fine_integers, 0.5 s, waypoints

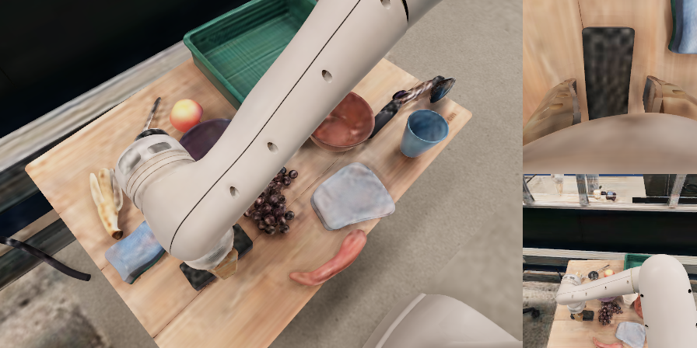R 487 137 33, 1 0 -100, 98 -18 1, 69. Camera 336 192 616, 30 -35 -89, -76 -65 0
48704,13678,3274,24106,20038,62,6943

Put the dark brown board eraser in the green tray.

48581,13724,1939,24104,20056,18,1280
